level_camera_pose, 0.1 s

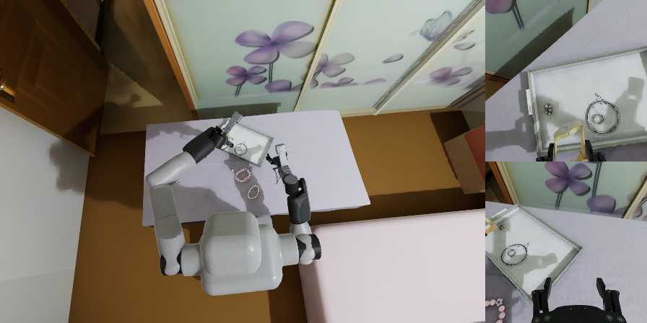R 164 1153 434, -16 60 78, 97 -3 23, 70. L -100 1191 521, 7 95 31, 83 12 -55, 49. Camera 1285, -1 95 32, 100 1 0
R541788358484560578597497523070 L475798380507595531583512445049

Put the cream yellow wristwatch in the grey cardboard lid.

L476803384507595531581513443008
